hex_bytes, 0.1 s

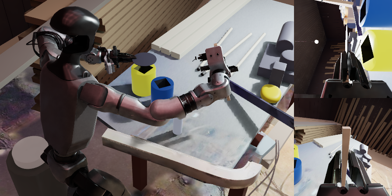R 234 654 971, 12 2 99, 94 -31 -11, 11. L -56 793 1169, 99 -1 -14, 0 100 -1, 2. Camera 957, 0 65 76, 100 0 0

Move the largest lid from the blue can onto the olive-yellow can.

800800800800800800FFF7ED7FF7F1800800800FFF
